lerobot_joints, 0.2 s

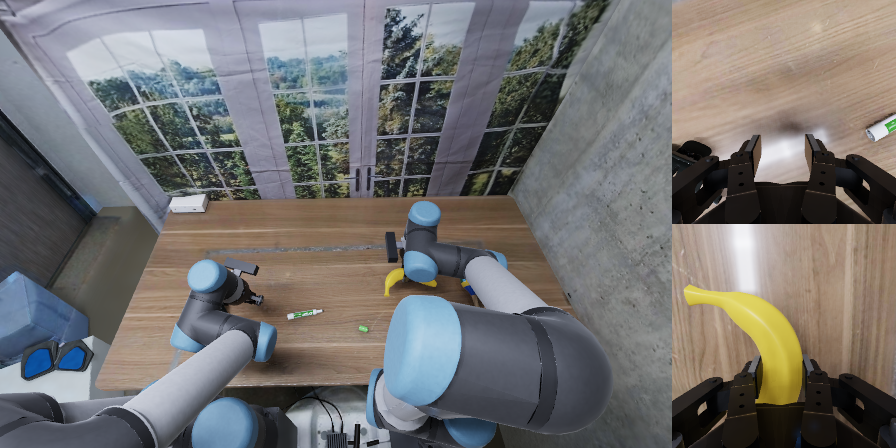R joints -196 -93 132 -129 -90 -102, 404 -222 96, -1 0 -100, 100 -7 -1, 33. L joints -199 -104 151 -153 -91 2, 351 269 80, 25 -10 -96, -35 -94 1, 40. Camera -79 24 956, 63 -3 -78, -6 -100 -1
{"right_j1.pos": -195.6, "right_j2.pos": -92.8, "right_j3.pos": 132.1, "right_j4.pos": -128.9, "right_j5.pos": -90.0, "right_j6.pos": -101.7, "right_grip.pos": 38, "left_j1.pos": -199.0, "left_j2.pos": -103.6, "left_j3.pos": 151.3, "left_j4.pos": -153.5, "left_j5.pos": -90.8, "left_j6.pos": 1.9, "left_grip.pos": 47}

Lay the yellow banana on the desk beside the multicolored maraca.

{"right_j1.pos": -207.2, "right_j2.pos": -94.6, "right_j3.pos": 137.3, "right_j4.pos": -132.6, "right_j5.pos": -90.1, "right_j6.pos": -113.3, "right_grip.pos": 0, "left_j1.pos": -202.5, "left_j2.pos": -102.7, "left_j3.pos": 154.5, "left_j4.pos": -161.5, "left_j5.pos": -96.9, "left_j6.pos": 18.4, "left_grip.pos": 47}
